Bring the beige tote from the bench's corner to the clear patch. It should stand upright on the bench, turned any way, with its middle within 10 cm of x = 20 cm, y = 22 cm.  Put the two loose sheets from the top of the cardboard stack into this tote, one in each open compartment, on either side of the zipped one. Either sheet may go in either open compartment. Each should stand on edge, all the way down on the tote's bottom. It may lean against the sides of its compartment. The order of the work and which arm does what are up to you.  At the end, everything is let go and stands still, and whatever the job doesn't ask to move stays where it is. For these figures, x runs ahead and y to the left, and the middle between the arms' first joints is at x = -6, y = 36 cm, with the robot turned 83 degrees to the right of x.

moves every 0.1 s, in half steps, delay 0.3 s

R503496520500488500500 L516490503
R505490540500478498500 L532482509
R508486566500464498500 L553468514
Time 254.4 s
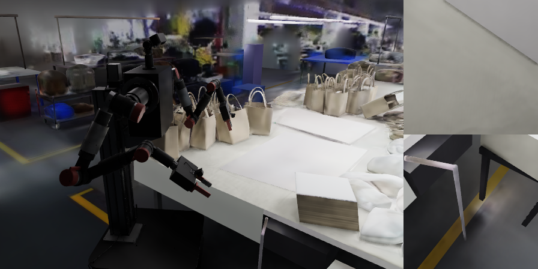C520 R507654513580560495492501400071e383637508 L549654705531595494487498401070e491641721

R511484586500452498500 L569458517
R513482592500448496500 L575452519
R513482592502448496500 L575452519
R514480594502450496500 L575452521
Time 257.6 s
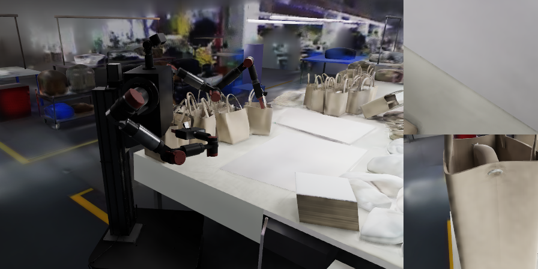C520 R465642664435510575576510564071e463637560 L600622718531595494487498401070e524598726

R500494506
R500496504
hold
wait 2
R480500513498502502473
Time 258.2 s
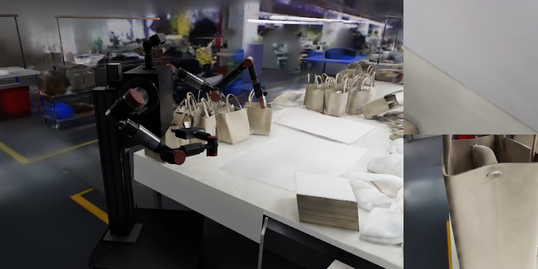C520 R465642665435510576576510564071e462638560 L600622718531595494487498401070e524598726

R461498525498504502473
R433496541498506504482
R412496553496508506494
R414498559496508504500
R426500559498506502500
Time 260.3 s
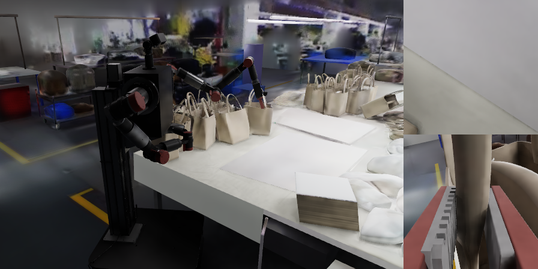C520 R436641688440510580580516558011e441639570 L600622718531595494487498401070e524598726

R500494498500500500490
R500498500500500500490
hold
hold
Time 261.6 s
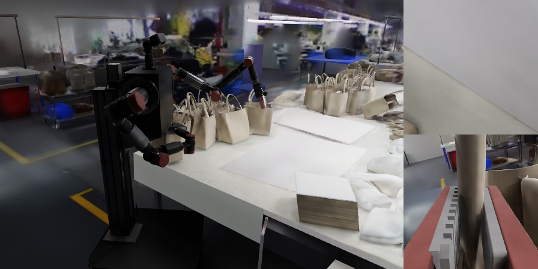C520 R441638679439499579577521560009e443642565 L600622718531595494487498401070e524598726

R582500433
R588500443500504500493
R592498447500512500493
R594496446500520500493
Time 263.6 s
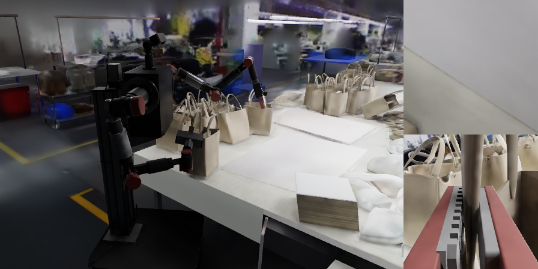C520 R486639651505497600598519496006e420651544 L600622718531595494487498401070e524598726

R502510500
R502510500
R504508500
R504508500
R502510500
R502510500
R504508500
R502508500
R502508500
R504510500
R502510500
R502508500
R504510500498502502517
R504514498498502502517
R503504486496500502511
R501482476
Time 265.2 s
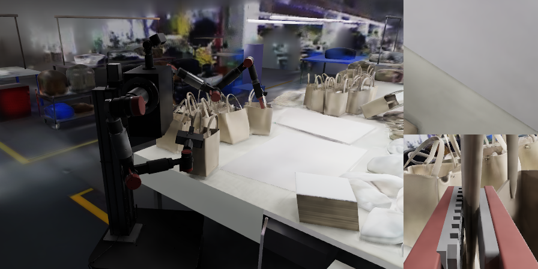C520 R487642651507499600598519494016e420652543 L600622718531595494486498401070e524598726

R498480440
R494482406
R512492387492502492540
R530498381483502485540
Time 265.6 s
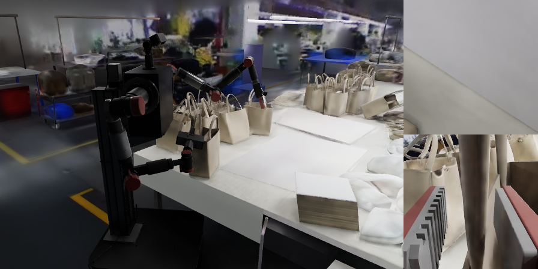C520 R488639645507500600598519493022e420652538 L600622718531595494486498401070e524598726

R551502376475502475538
R565504373469502469526
R575508375467502467514
R580512379467502467500
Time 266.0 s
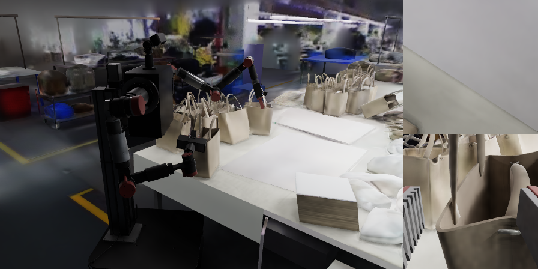C520 R495638617509513599599504490062e426653520 L600622718531595494486498401070e524598726

R588514385467504467500
R594518390467504467500e562476444
R598522396467502467500e560474456
R602526400467504467500
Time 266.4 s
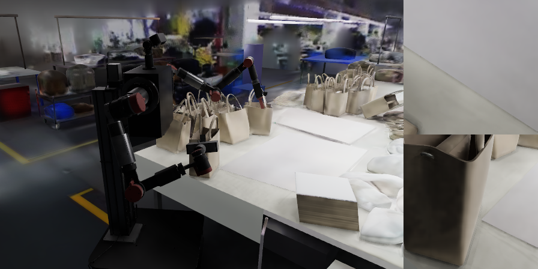C520 R510640595515530594598480491070e439650506 L600622718531595494486498401070e524598726

R609528406467504467500
R611530410469504467500
R611530410469504467500
R611530410469504467500
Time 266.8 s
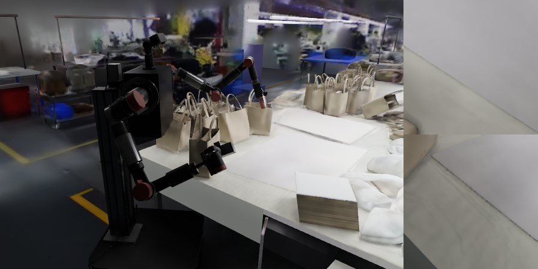C520 R534646571529549583587451499070e452643496 L600622718531595494486498401070e524598726

R613528412469504467500
R611530412469504469500
R611530412467504469500
R611530412469504467500
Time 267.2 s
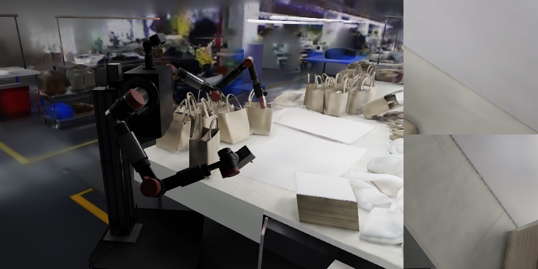C520 R555652555542557571574433510070e460638492 L600622718531595494486498401070e524598726

R607528414471504469500
R601526418471504471500
R574516441479504479500
R547512464489504486500
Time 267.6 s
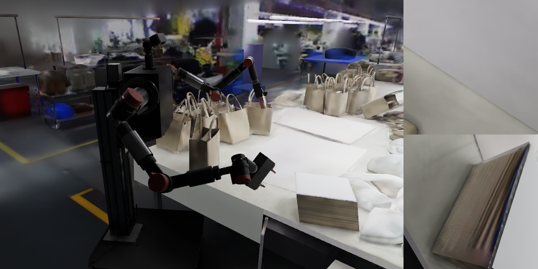C520 R581659533559560554554421529070e467633491 L600622718531595494486498401070e524598726

R521506485496502494500
R504502496
hold
hold
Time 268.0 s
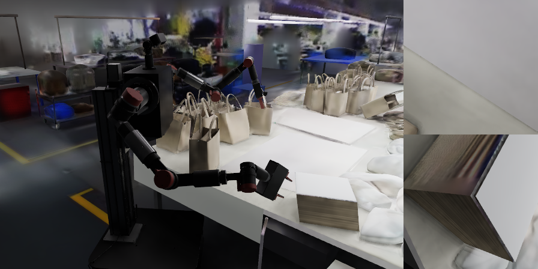C520 R589662526566558548546419535070e471631491 L600622718531595494486498401070e524598726

hold
hold
R520510499498504502500
R542522500498510504500
R570534503496518506500
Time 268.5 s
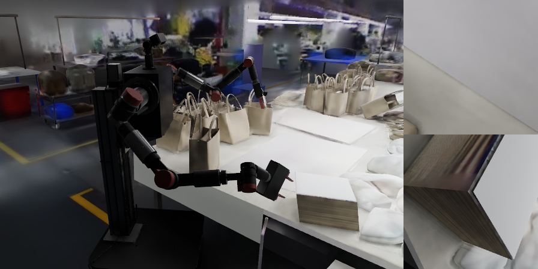C520 R589661527566558548547418534070e472631492 L600622718531595494486498401070e524598726

R588542505494522508500
R582540507496518508500
R568540505496516506500
R538536505498508502500
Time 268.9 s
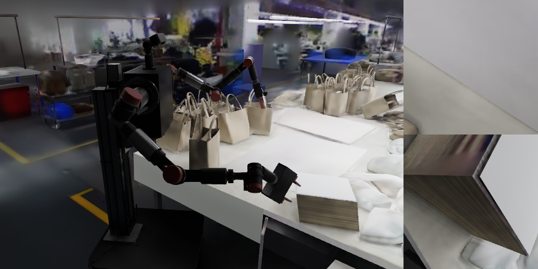C520 R603669526568563539555422531070e480627498 L600622718531595494486498401070e524598726

R512528506
R502522500
R500516498
R500508500
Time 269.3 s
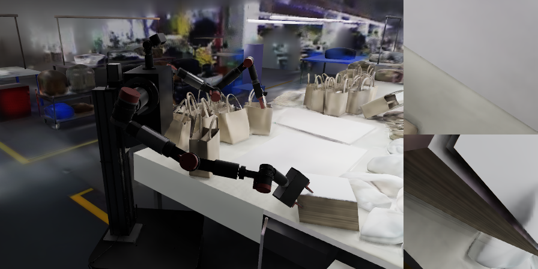C520 R612676527569564533558423528070e490620507 L600622718531595494486498401070e524598726

R498504500
R488504502
R480504505
R468506507
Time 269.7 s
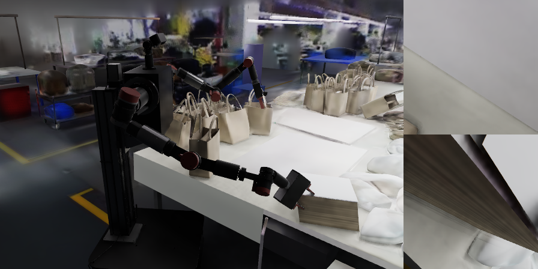C520 R613676527570563533557422527070e489621507 L600622718531595494486498401070e524598726

R458506510
R452508508
R454506510
R462508505e466528497
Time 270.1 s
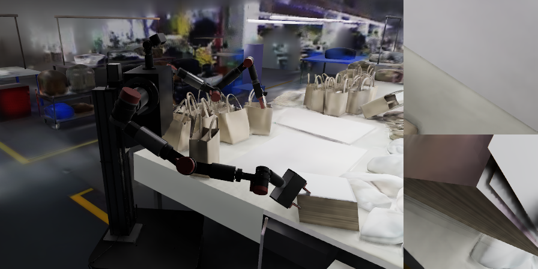C520 R607676529570563533557422527070e484626505 L600622718531595494486498401070e524598726

R472506505e476522503
R486504503
R494506500
R496486500
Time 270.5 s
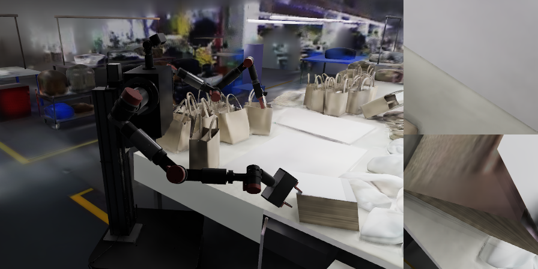C520 R600676531570563533557422527070e477632502 L600622718531595494486498401070e524598726

R498468500
R496466512502492496484
R495470524506482490484
R493476530509478486491
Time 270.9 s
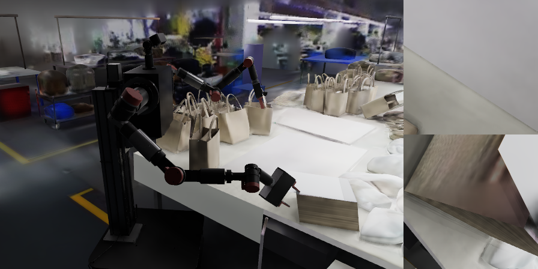C520 R598675531569564533558423528070e476633502 L600622718531595494486498401070e524598726

R491482530511478486500
R493488524510482490500
R495490518506488494500
R498494510504494496500
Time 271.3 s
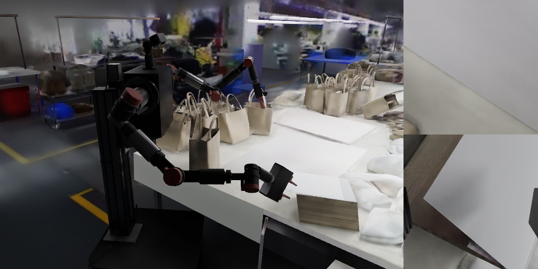C520 R597669537568555548544416532055e475633502 L600622718531595494486498401070e524598726

hold
hold
hold
hold
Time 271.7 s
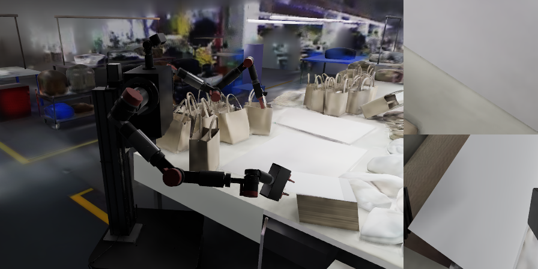C520 R597668539568552552541414532054e475633502 L600622718531595494486498401070e524598726

R498508502504500496472
R498514504508500492472
R498514504508502492481
R498510504506502494493
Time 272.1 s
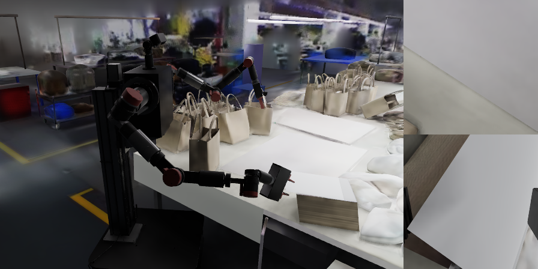C520 R596668540568550553539414531045e475634503 L600622718531595494486498401070e524598726

R498508502504500496470
R500504500502500498472e498498492
R500500500500500500481
R500500500500500502490
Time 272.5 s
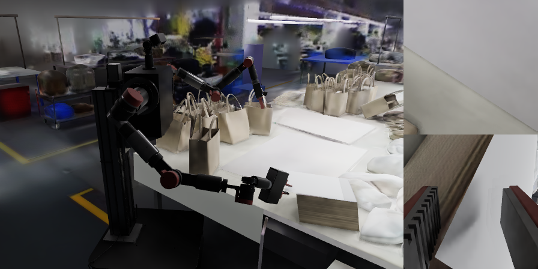C520 R596670540571545555535411527019e473636504 L600622718531595494486498401070e524598726

R500498500500500500490
R500502498500500500490
R500488500
R502470502
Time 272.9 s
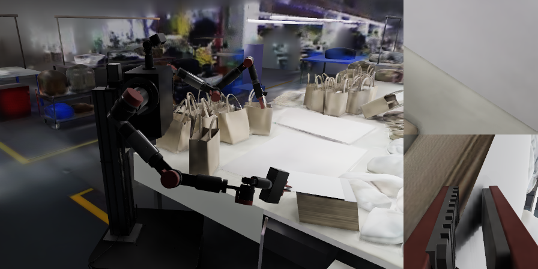C520 R597669540572543555534410527010e473635503 L600622718531595494486498401070e524598726

R506440506
R510414508
R514398509
R518390511498500500494
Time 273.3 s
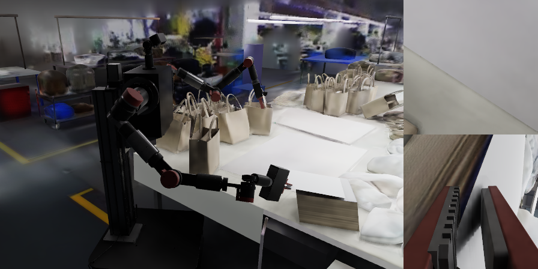C520 R597664541571544555536410526009e474634502 L600622718531595494486498401070e524598726

R507382518500500504500
R493380522504500508500
R451394528509498518500
R413404531513498530500
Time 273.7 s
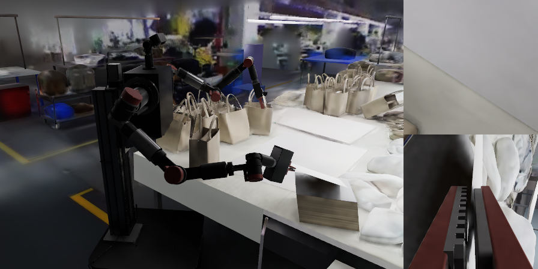C520 R600640544571545555537411525002e479628498 L600622718531595494486498401070e524598726

R395416530515498533500
R393418530517498533499
R391420534517498533499
R391420534517498533499e523480515
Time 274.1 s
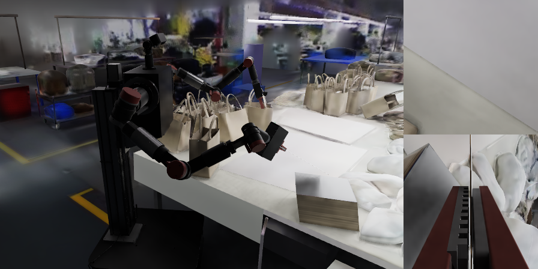C520 R584621551560553560555418517002e483622494 L600622718531595494486498401070e524598726

R387428536517498535499e525484527
R384434542519498537499
R380442547519498537499
R378448549519498537499
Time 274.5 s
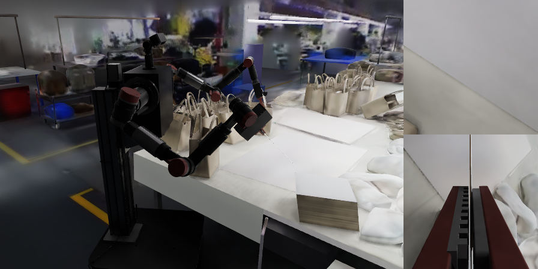C520 R560605557545558568576435505002e486618494 L600622718531595494486498401070e524598726

R376460551521496539499
R374466553521496539499e512512560
R372476555522498541499e507522570
R372482559522498541499
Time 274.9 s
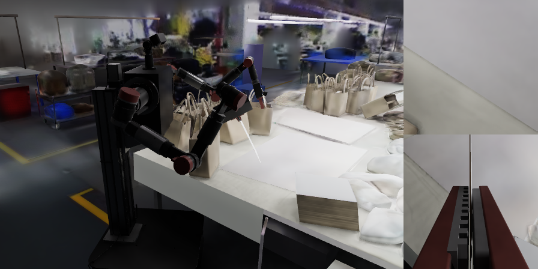C520 R534593568528557577592461496002e490616501 L600622718531595494486498401070e524598726

R376488557521496539499
R380488555521496537499
R413490539515498525499
R445494526511498514499
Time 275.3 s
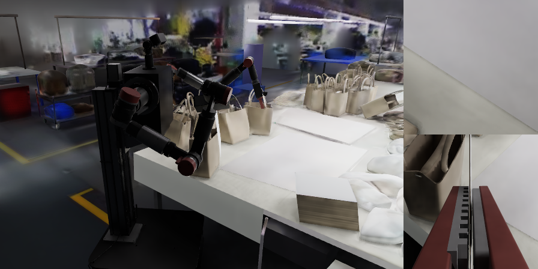C520 R508589579510550586599493492002e490621513 L600622718531595494486498401070e524598726

R474498511504498506499
R492500502
hold
hold
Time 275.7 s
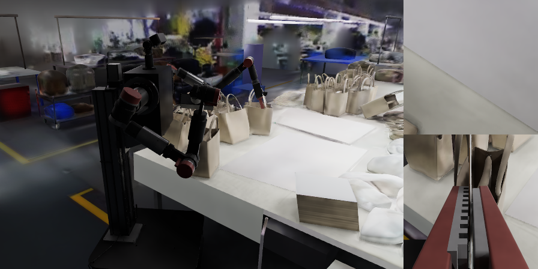C520 R494589585502544590599508493002e488625520 L600622718531595494486498401070e524598726

hold
R484500501500508500499
R466500499500518500499
R448500498500528498499
R434500496500534498499
R450500498500524496499
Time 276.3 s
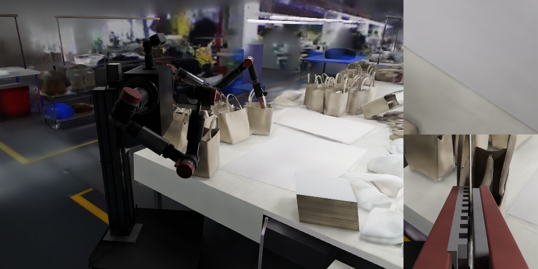C520 R491589585508544589599508487002e489624520 L600622718531595494486498401070e524598726

R470500499500514496499
R486498499500508500499
hold
hold
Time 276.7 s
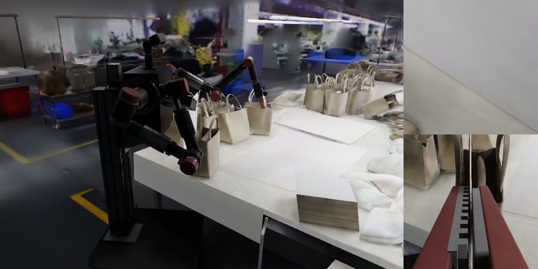C520 R481588585525543587595508469002e492619519 L600622718531595494486498401070e524598726

hold
hold
R509498520496500498499
R519496539492500496499
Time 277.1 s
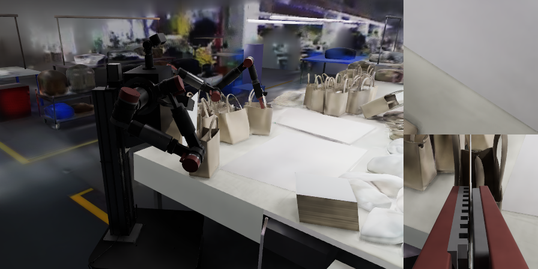C520 R481588585526544586594507467002e495615521 L600622718531595494486498401070e524598726

R533492567488500494499
R541488587486500493499
R541488593484498493499e517464581
R541488593484498493499e506470598
R537488593486500495499
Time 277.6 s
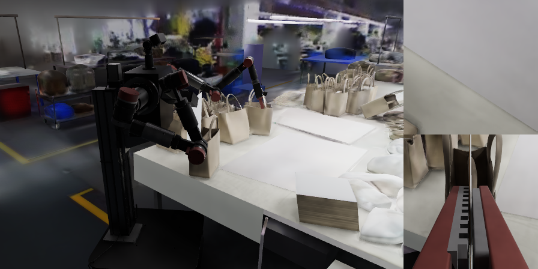C520 R487587597529550582594502466002e497611528 L600622718531595494486498401070e524598726

R535490589488500496499
R531492585490500500499e470494603
R527494583490500502499e464494599
R521496581492500504499
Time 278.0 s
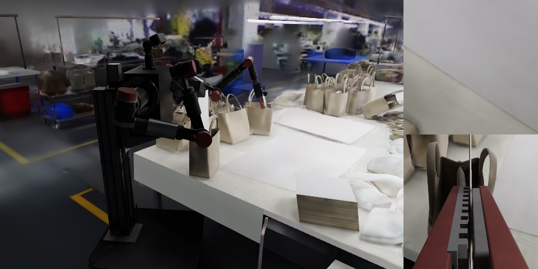C520 R496584617530556577594494467002e497606546 L600622718531595494486498401070e524598726

R521496577492500504499
R516496555e470490557
R507496536496500500499
R503498518
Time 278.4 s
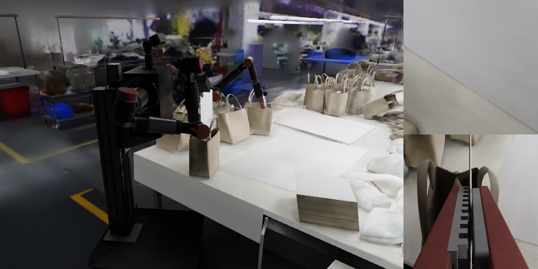C520 R502584634529563572594493468002e491604563 L600622718531595494486498401070e524598726

R500500506
hold
hold
R502506508
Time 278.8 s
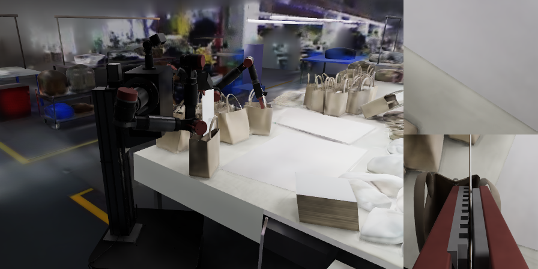C520 R503584638529564571594493468002e488603569 L600622718531595494486498401070e524598726

R507514518
R511524530
R513530540498500502499
R511532534e475524515
R509532524e472530511
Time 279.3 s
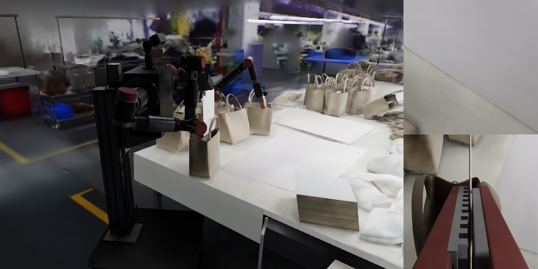C520 R505587642529564571594493468002e486606569 L600622718531595494486498401070e524598726

R502532510504500500499
R500534496506500498499
R500534488506500498499
R499534486506500500499
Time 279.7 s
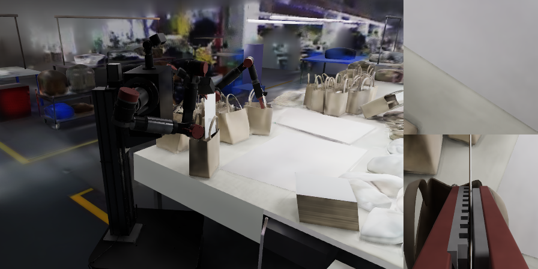C520 R506592647529564571594493468002e483611570 L600622718531595494486498401070e524598726

R497550480508500500499
R497568474508500498499
R499582476506500500499
R501584480
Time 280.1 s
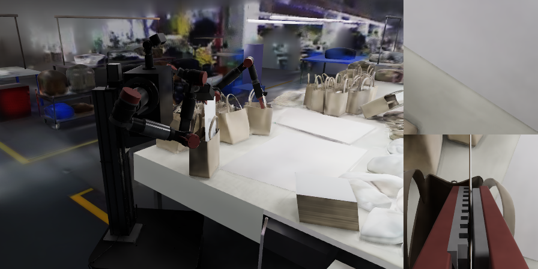C520 R506601644530560575594493468002e478622564 L600622718531595494486498401070e524598726

R503590486504500502499
R506596490504500504499
R506598490502502506499
R506596492500500506499
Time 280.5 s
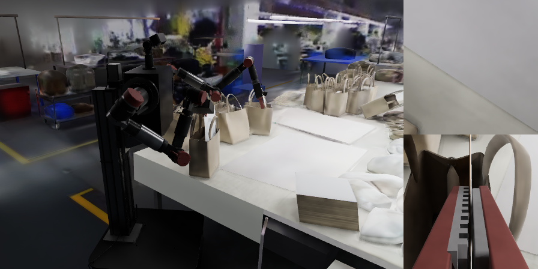C520 R506618640530556577595494468002e467637553 L600622718531595494486498401070e524598726

R504578494502500506499
R504560494502502506499
R502550496502500506499
R502546498502500506499
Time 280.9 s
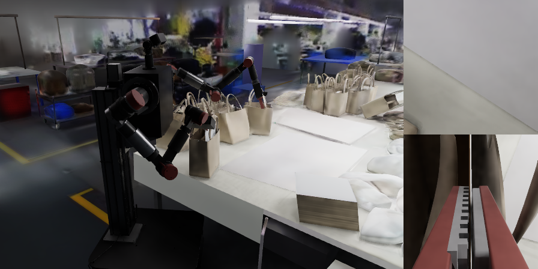C520 R507638638528556578595498468002e456646543 L600622718531595494486498401070e524598726

R502534498
R502522498500500504499
R500510500
hold
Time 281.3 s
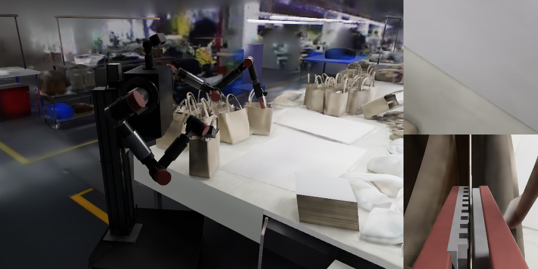C520 R508645638526556579595501468002e451649540 L600622718531595494486498401070e524598726

hold
hold
R500500500500500500514
R500500500500500500512
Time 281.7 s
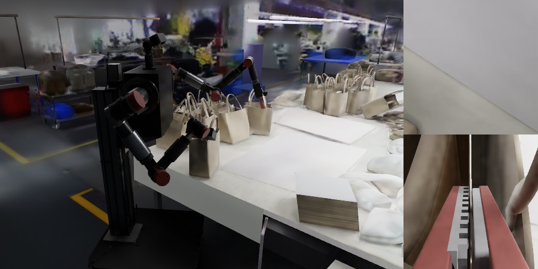C520 R507647638525557579595503468002e451649539 L600622718531595494486498401070e524598726

R500500500500500500507
hold
hold
hold
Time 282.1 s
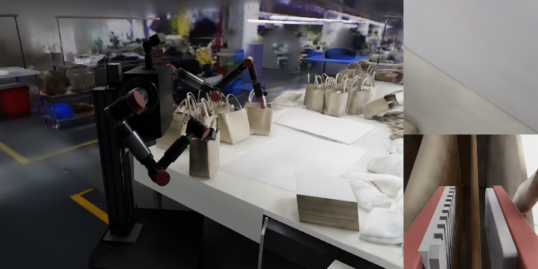C520 R507647638525556579595503468013e451649539 L600622718531595494486498401070e524598726

R497490486
R493480474
R480468459506498500536
R468458445510498500536
R448472452526494497527
